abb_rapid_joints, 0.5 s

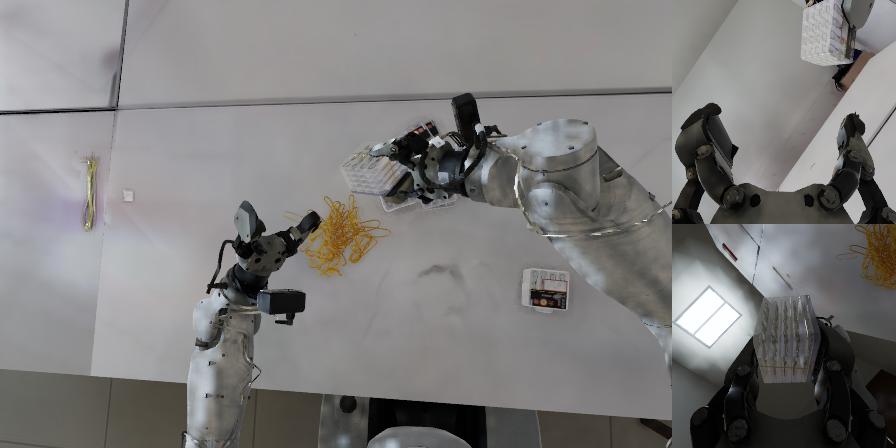R joints -34 -68 41 -89 80 57 0, 472 79 273, 20 83 -52, -66 -28 -70, 53. L joints 98 -74 -93 -90 125 14 57, 409 224 254, 71 -55 44, 5 -59 -81, 108. Camera 302 27 916, 13 18 -98, 3 -98 -18
T_ROB_R: MoveAbsJ [-34.0,-67.6,40.8,-89.0,79.8,56.8,0.0], vmax, fine, tool0;
T_ROB_R: g_MoveTo 52.8;
T_ROB_L: MoveAbsJ [97.6,-74.4,-93.2,-89.6,124.6,13.8,56.9], vmax, fine, tool0;
T_ROB_L: g_MoveTo 108.1;

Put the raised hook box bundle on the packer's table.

T_ROB_R: MoveAbsJ [-29.3,-76.7,40.8,-83.8,137.8,42.5,-48.8], vmax, fine, tool0;
T_ROB_R: g_MoveTo 12.1;
T_ROB_L: MoveAbsJ [90.1,-75.1,-90.7,-82.4,127.5,21.5,63.7], vmax, fine, tool0;
T_ROB_L: g_MoveTo 107.8;
